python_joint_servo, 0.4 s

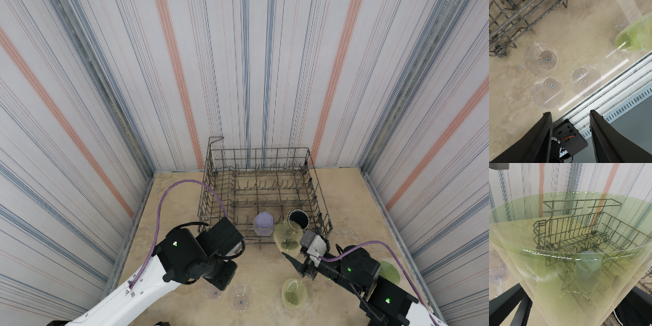R joints 45 44 34 -4 -4 -14, 218 -78 273, 64 73 -24, 77 -61 21, 72. L joints -52 74 87 -87 -2 -18, 152 120 263, 19 -18 -96, -56 -83 4, 34. Camera -57 44 898, 70 2 -72, -1 -100 -3
right.servo_j([0.778, 0.760, 0.594, -0.075, -0.078, -0.240])
right.gripper.move(0.072)
left.servo_j([-0.910, 1.290, 1.514, -1.522, -0.038, -0.309])
left.gripper.move(0.034)

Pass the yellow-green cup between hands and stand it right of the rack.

right.servo_j([0.622, 0.701, 0.544, 0.017, 0.058, -0.208])
right.gripper.move(0.032)
left.servo_j([-0.859, 1.146, 1.204, -1.398, -0.013, -0.028])
